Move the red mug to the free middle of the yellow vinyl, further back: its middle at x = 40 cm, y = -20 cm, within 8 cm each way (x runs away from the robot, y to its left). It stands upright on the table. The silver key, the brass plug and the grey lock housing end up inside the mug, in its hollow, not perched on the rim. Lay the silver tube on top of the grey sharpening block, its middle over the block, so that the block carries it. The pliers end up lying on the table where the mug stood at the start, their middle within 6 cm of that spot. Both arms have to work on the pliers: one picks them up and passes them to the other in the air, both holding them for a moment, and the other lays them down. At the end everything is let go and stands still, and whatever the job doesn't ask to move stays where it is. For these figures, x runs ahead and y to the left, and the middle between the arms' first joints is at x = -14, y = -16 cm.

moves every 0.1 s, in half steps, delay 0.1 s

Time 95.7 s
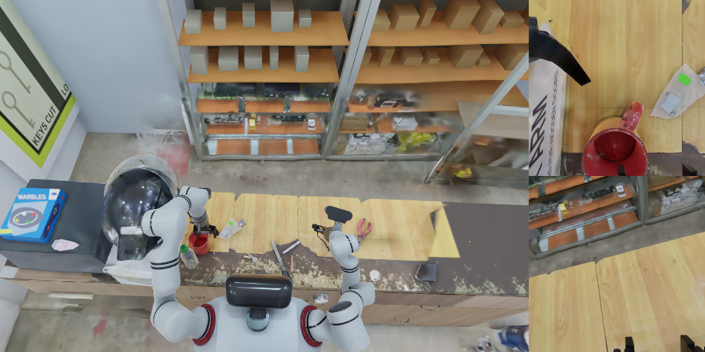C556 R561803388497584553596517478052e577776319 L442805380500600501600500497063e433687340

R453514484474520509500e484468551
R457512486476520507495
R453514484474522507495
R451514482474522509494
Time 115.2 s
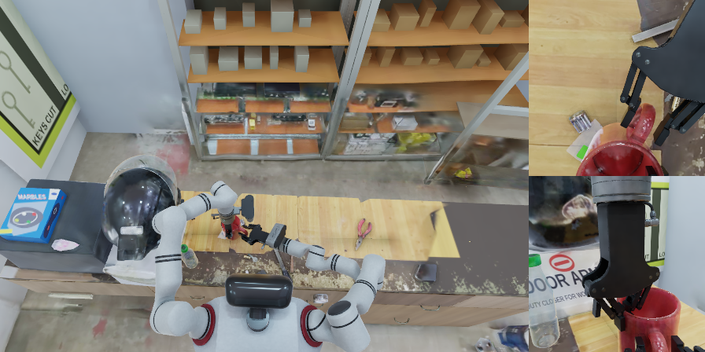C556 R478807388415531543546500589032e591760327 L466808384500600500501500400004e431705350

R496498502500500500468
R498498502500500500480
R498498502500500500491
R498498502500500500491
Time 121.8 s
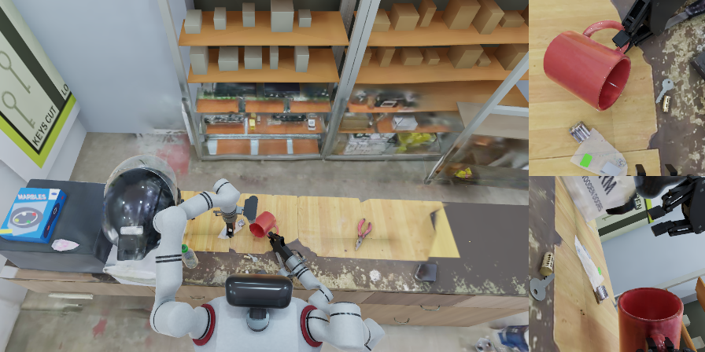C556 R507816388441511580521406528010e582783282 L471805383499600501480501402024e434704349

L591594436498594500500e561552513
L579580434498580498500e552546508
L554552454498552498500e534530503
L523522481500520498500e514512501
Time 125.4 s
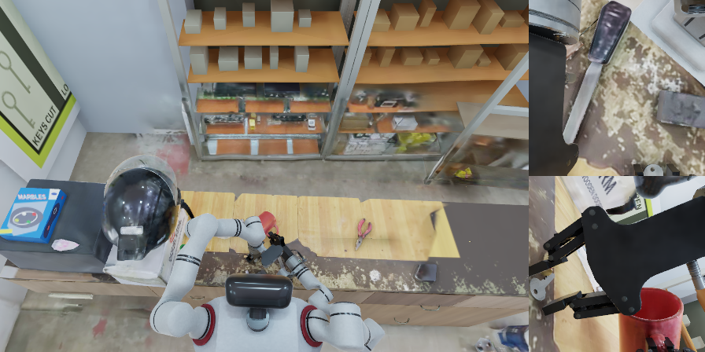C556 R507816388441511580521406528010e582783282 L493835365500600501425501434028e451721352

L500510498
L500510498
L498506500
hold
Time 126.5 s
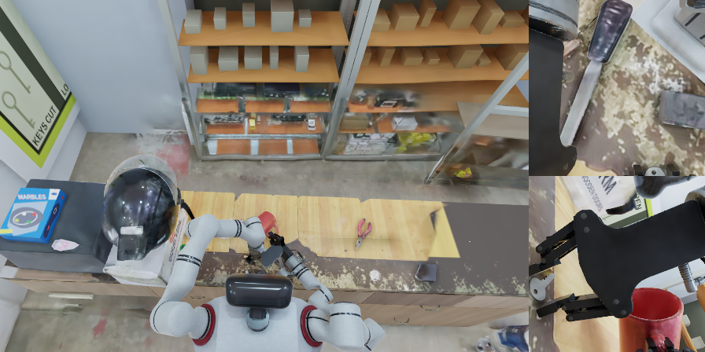C556 R507816388441511580521406528010e582783282 L493837365500600500425501434028e451723352

hold
L500504498500500500494
L500504498500500500494
L500504498500500500488
L500504498498500500488
L500502498498500500489
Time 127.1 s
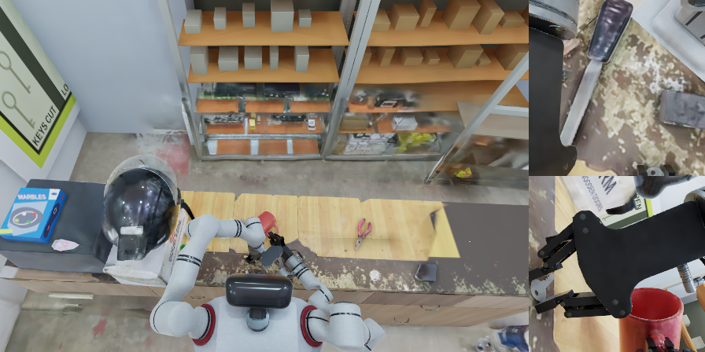C556 R507816388441511580521406528010e582783282 L493837366500600500425501434021e451723352

L500502498500500500494
L500502498500500500494
L500502498500500500494
L500502498500500500504
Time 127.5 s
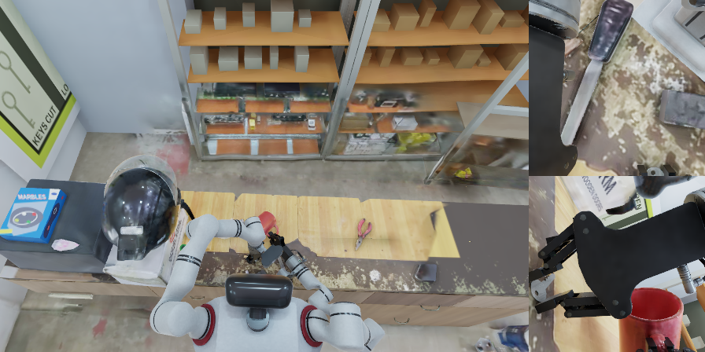C556 R507816388441511580521406528010e582783282 L493837366500600500425500434020e451723352

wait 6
L500494498
L500486498
L500478500
L500476500
L500476502
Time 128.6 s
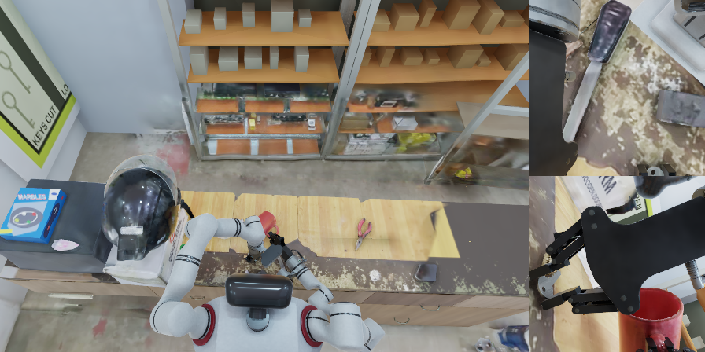C556 R507816388441511580521406528010e582783282 L493835366500600500425500434020e451722352

L500478504500502500500
L500480506504516502500
L498482506508526502500
L496482508510532502500
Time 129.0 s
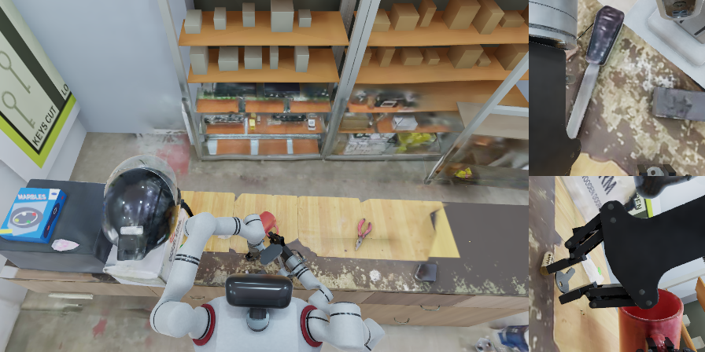C556 R507816388441511580521406528010e582783282 L492831366500600502420501440020e450718352

L497482514512536501500
L499482516512536501500
L499482518512536501500
L497482518514536501500
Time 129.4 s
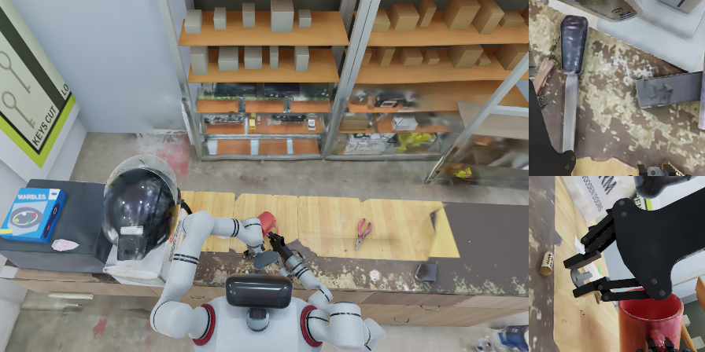C556 R507816388441511580521406528010e582783282 L492828368500600510407504463020e449714352

L497482516514536501500
L497480516512536501500
L497480518512536499500
L497482516512534499500
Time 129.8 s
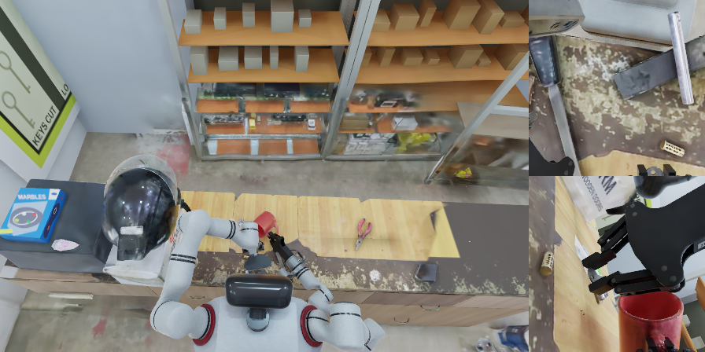C556 R507816388441511580521406528010e582783282 L491825371502598517401505486020e447711351

L497482516512534501500
L497482516512536501500
L497482516512536501500
L497482516512534501500
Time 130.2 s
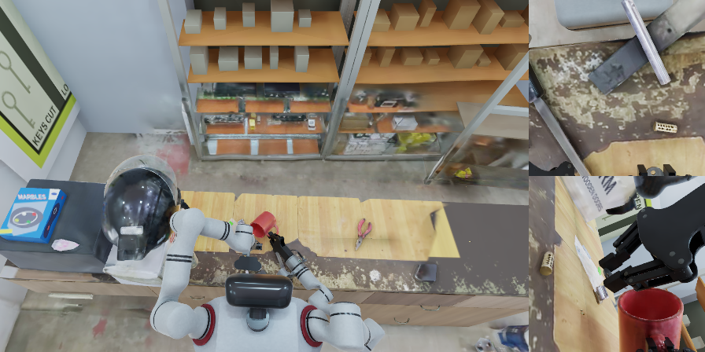C556 R507816388441511580521406528010e582783282 L490822374508596525401504516020e443707351

L495482514512534501500
L495482514512536501500
L495484514512536501500
L497484516512534499500
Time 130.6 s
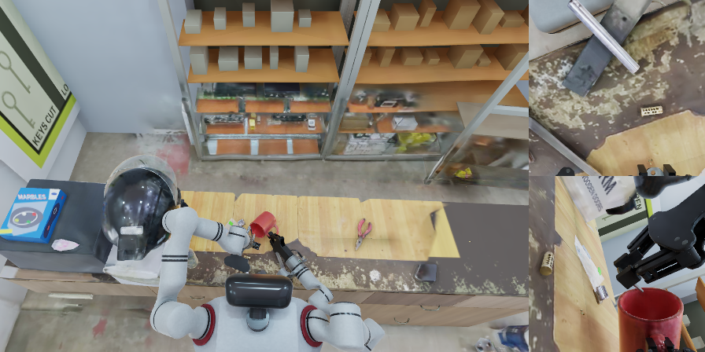C556 R507816388441511580521406528010e582783282 L489819377513595530408501539020e439704350

L497484514512534499500
L497486516512534501500
L499488514510534502500
L501492514508524500500
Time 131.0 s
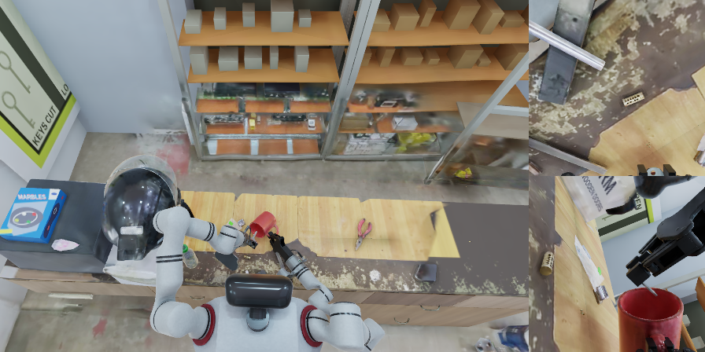C556 R507816388441511580521406528010e582783282 L489816380522592533424495565020e433702349

L501494514504514500500
L505498514502506500500
L509500518
L508502510
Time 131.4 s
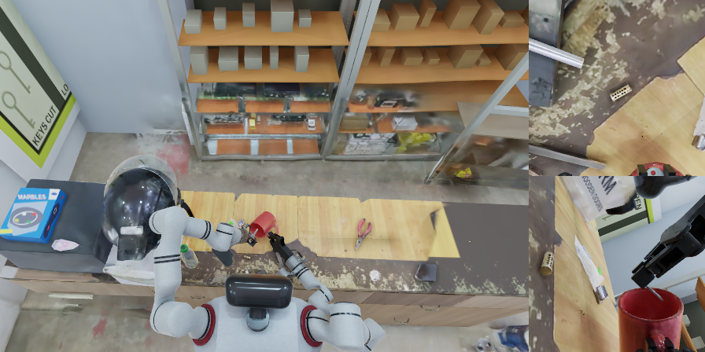C556 R507816388441511580521406528010e582783282 L489815383525591534430493571020e431702348

L508502508
L508504510
L510504508
L508504506
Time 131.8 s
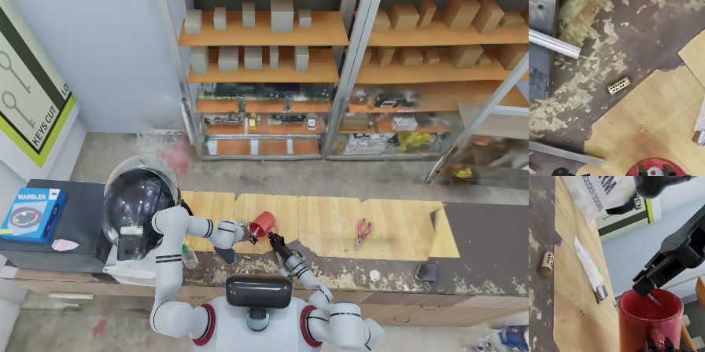C556 R507816388441511580521406528010e582783282 L491816386525590534430493571020e433703349

L508502508
L508502508
L508502506
L506502504
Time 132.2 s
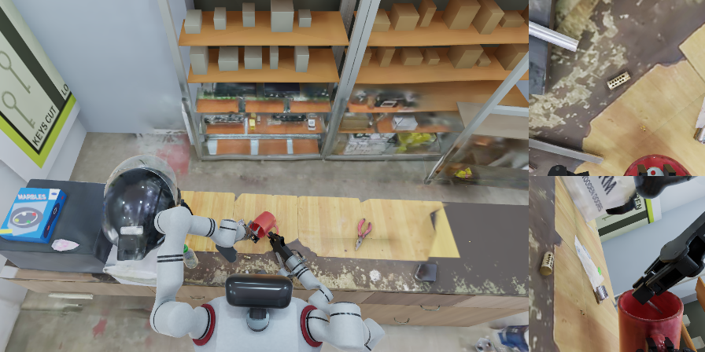C556 R507816388441511580521406528010e582783282 L492817387525591534430493571020e434704350

L506502504
L506502506
L506502506
L506502504
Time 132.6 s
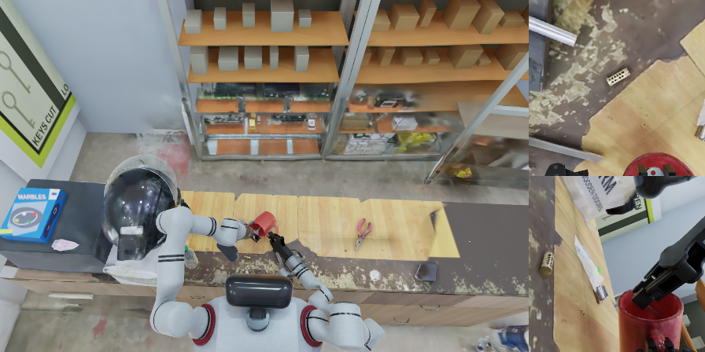C556 R507816388441511580521406528010e582783282 L493817388525590534430492571020e435705350

L506500502
L506500502
L506500504
L508500504
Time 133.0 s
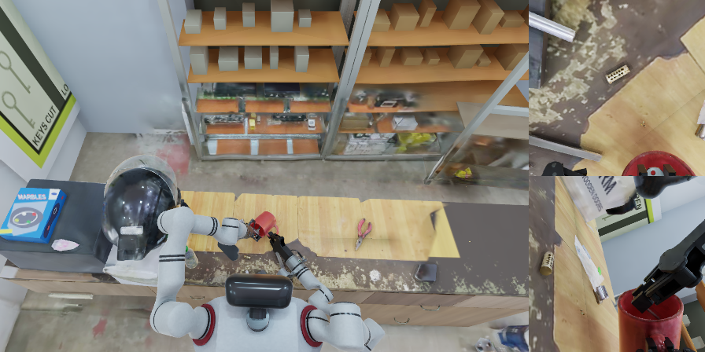C556 R507816388441511580521406528010e582783282 L493818389525591534430492571020e436705350

L508500506
L508502506
L506500502
L504500498498500500514
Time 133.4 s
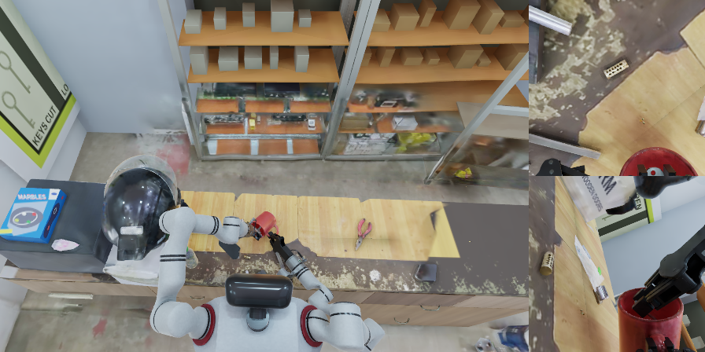C556 R507816388441511580521406528010e582783282 L494818391525590534430492571020e436706350

L504500498500500500508
hold
hold
hold
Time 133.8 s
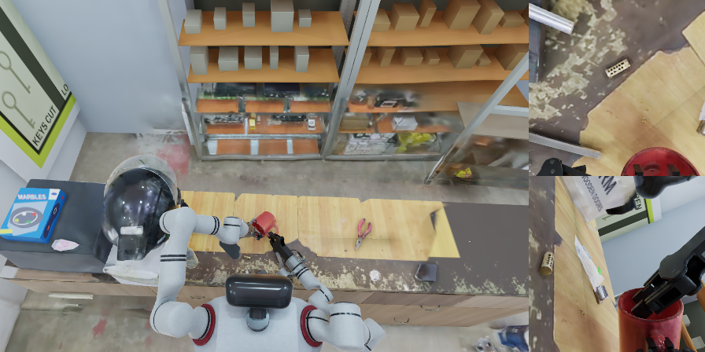C556 R507816388441511580521406528010e582783282 L495818391525590534430492571029e437706350

hold
hold
L496496492
L489494486
L485492489
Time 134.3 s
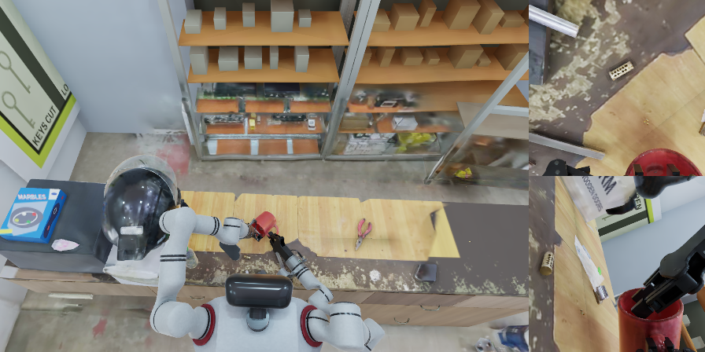C556 R507816388441511580521406528010e582783282 L495818389525591534430493571029e437706350

L486490491
L487492489
L487494489
L489498486498512502500
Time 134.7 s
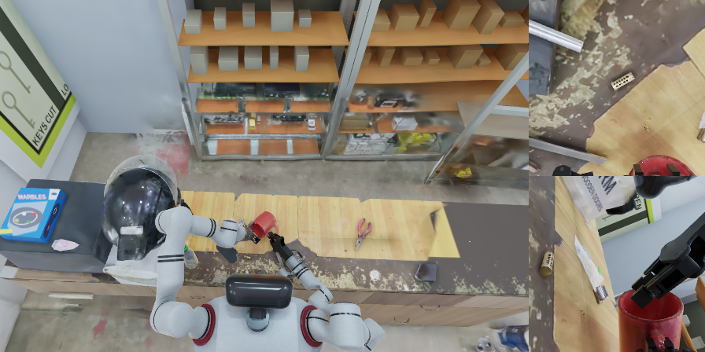C556 R507816388441511580521406528010e582783282 L492817386525591534430493571028e434704349

L489500488496522506500
L493502486496524504500
L495502484496526504500
L493506482494526506500
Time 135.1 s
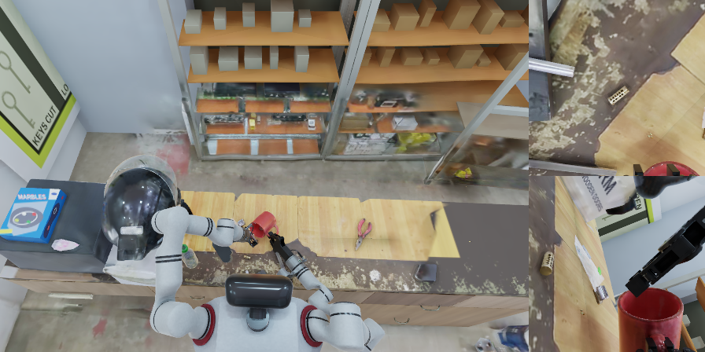C556 R507816388441511580521406528010e582783282 L491817382527592527445491583028e432703349

L495506484494526506500
L493506482494526506500
L493506482494526506500
L493506482494526506500
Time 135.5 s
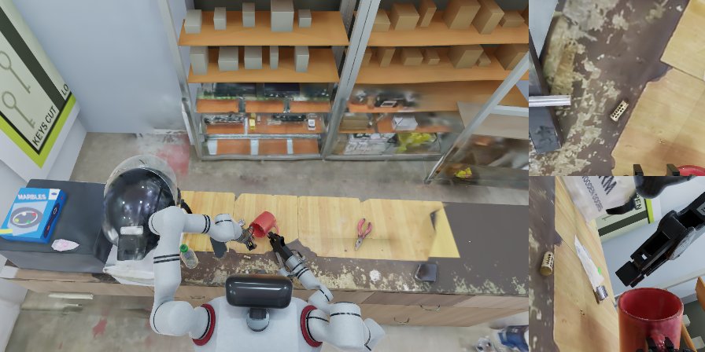C556 R507816388441511580521406528010e582783282 L490818378527594518466492594028e429705349

L493508480494524506500
L495506486496514504500
L496506490496514502500
L495506488496518504500
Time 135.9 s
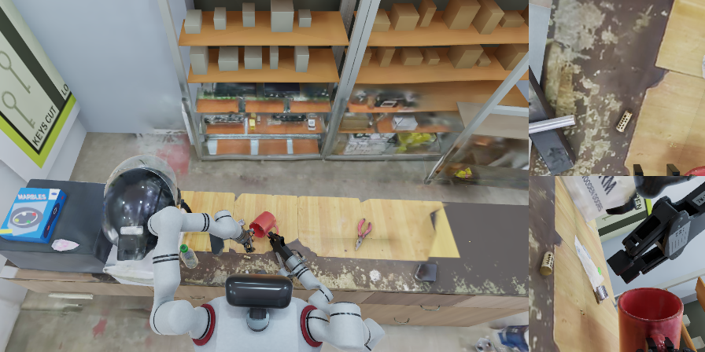C556 R507816388441511580521406528010e582783282 L490819375526596511482493598028e428708350

L493506486496514504500
L497504486496516504500
L496506490496516504500
L498506490498514502500
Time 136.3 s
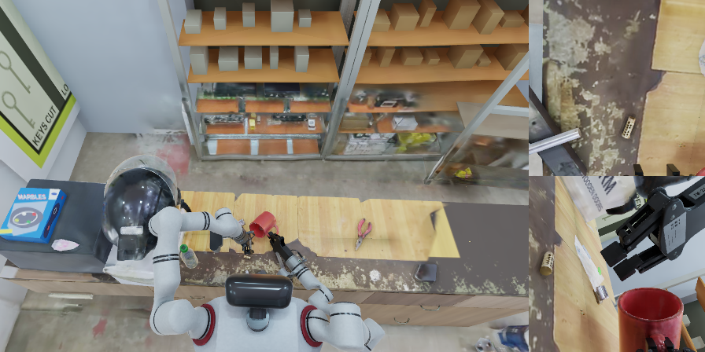C556 R507816388441511580521406528010e582783282 L489820372524597506496495600028e427710350

L498504490498512502500
L498504490498512504500
L498504492496510504500
L498502492496510502500
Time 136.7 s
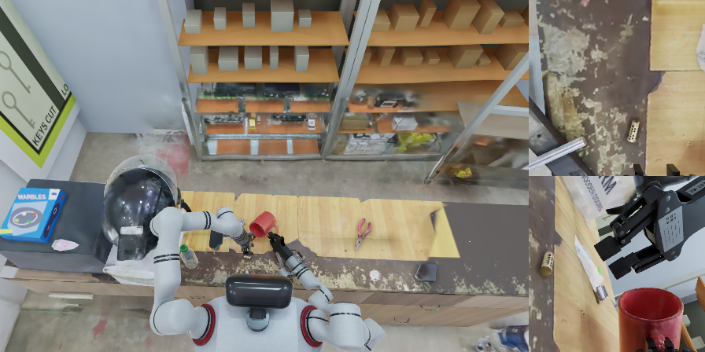C556 R507816388441511580521406528010e582783282 L488820371523597503505496600028e428711351

L498502492498510502500
L496504492498510502500
L500502496498508502500
L498504496498506502500
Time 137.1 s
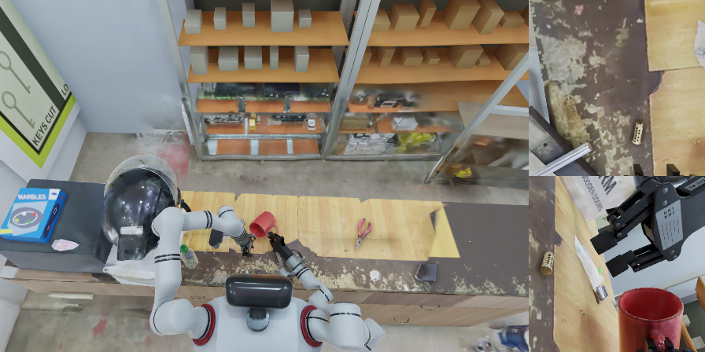C556 R507816388441511580521406528010e582783282 L488821369521598499514498599028e429712351

L498504492498510502500
L498502492498510502500
L498504492498510502500
L498504492498512504500
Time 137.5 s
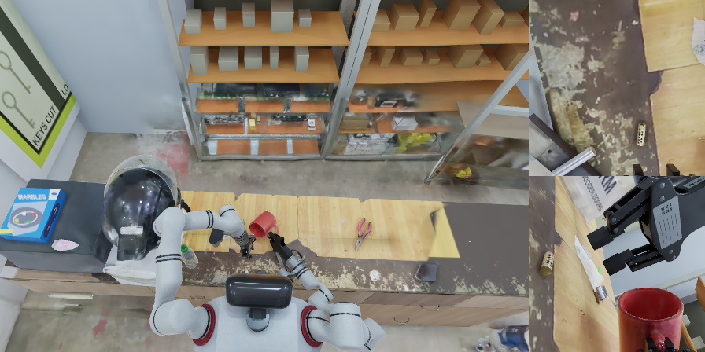C556 R507816388441511580521406528010e582783282 L488821368519598497521499598028e429713352

L498502494498506502500
L502500498
hold
hold
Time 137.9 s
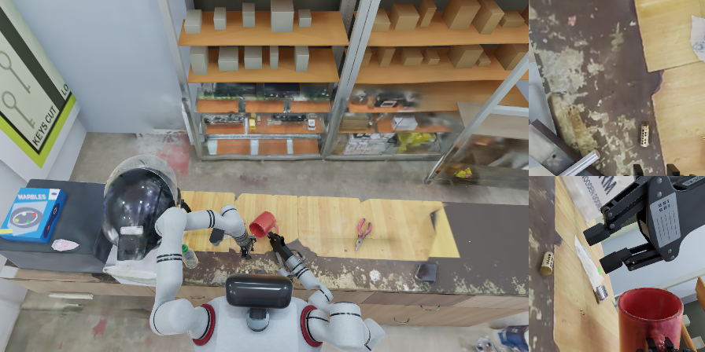C556 R507816388441511580521406528010e582783282 L488822367518598495525500597028e430714352

hold
L496508502
L494516502
L492520502
L492522504
L492522504
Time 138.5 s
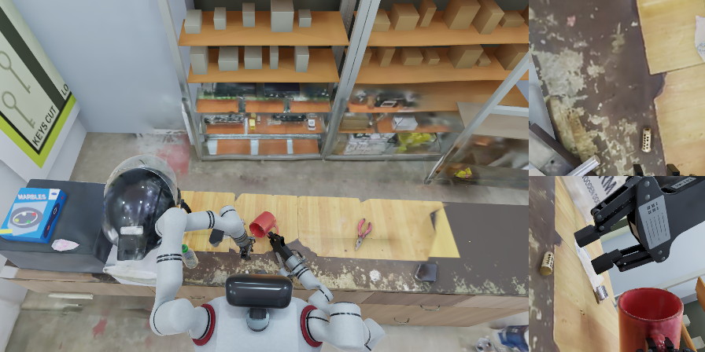C556 R507816388441511580521406528010e582783282 L487824367518598495525500597028e430716352

L492520504502502500500
L492520502
L492520502
L492522500
